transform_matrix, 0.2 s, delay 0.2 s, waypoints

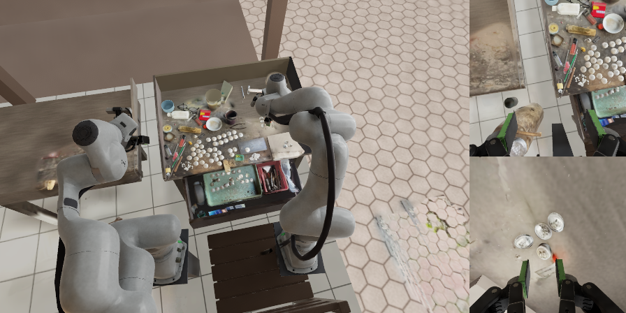R 656 -261 28, -1 0 -100, 87 -50 -1, 37. L 344 360 384, 46 0 -89, 0 -100 0, 88. Camera -196 -5 1238, 47 -3 -88, -7 -100 0
right matrix: 0.496 0.868 -0.012 0.656 0.868 -0.496 -0.004 -0.261 -0.009 -0.008 -1.000 0.028; gripper: 0.037
left matrix: 0.889 0.002 0.458 0.344 0.002 -1.000 0.001 0.360 0.458 0.000 -0.889 0.384; gripper: 0.088

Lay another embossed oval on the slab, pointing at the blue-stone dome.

right matrix: 0.496 0.868 -0.001 0.660 0.868 -0.496 -0.001 -0.258 -0.001 0.000 -1.000 0.028; gripper: 0.036
